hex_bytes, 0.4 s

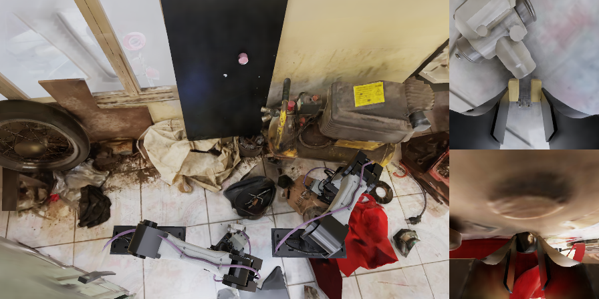R 546 1308 229, 34 93 -16, 54 -6 84, 28. L 35 1301 40, 40 81 43, 72 2 -70, 43. Camera 1324, 1 93 36, 100 -1 0

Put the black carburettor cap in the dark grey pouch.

7BE9097157887F482FFEE7E888076F7D18157DBFFF
